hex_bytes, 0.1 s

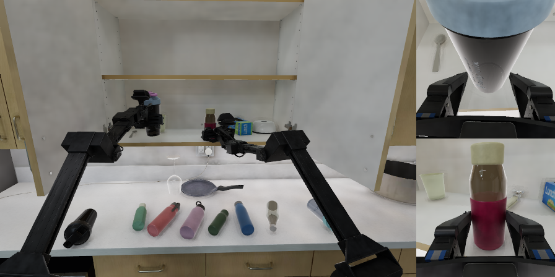R 12 227 1043, -35 -13 93, 94 0 35, 52. L -268 209 1021, 3 41 91, 100 -1 -3, 67. Camera 627, 0 25 97, 100 0 0

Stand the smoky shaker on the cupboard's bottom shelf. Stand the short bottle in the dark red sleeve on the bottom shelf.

7FB8008018008008007E88008008008008008004D3
